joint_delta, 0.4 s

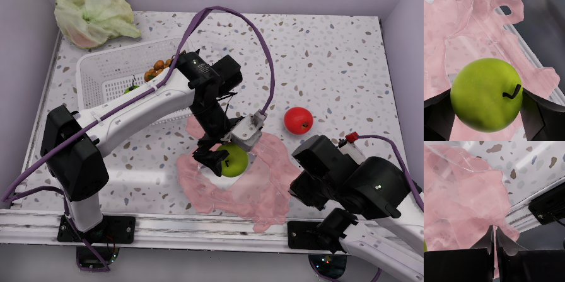R joints 45 47 48 -76 9 87, 98 -193 138, 28 6 -96, -65 -72 -24, 1. L joints -47 112 98 -77 54 76, 157 -43 163, -60 -54 -59, -76 61 22, 79. Camera -26 -13 798, 34 2 -94, 3 -100 -1

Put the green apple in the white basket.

R500500500500500500499 L551481518420478545460
